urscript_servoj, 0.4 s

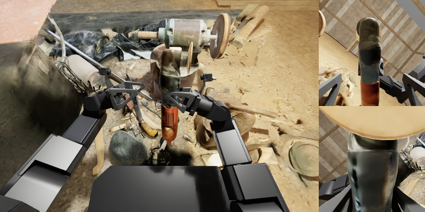R joints -5 3 5 -81 -72 51 52, 492 -15 545, 32 94 14, 75 -16 -64, 52. L joints 16 -18 -23 63 109 -67 -60, 505 94 550, 12 -94 31, -76 12 64, 100. Torso joints 240. Base. Camera 217 24 936, 50 0 -87, 0 -100 1
servoj([-0.0818, 0.0437, 0.0938, -1.4207, -1.2572, 0.8925, 0.8994]) # right
rq_move(123) # right
servoj([0.2749, -0.3160, -0.3946, 1.0973, 1.9053, -1.1753, -1.0556]) # left
rq_move(1) # left
set_torso([0.240])
set_base([0.000, 0.000, 0.0000])

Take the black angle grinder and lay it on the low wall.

servoj([-0.0820, 0.0213, 0.0939, -1.4105, -1.2781, 0.9106, 0.8911]) # right
rq_move(228) # right
rq_move(2) # left
set_base([0.000, 0.000, 0.0001])
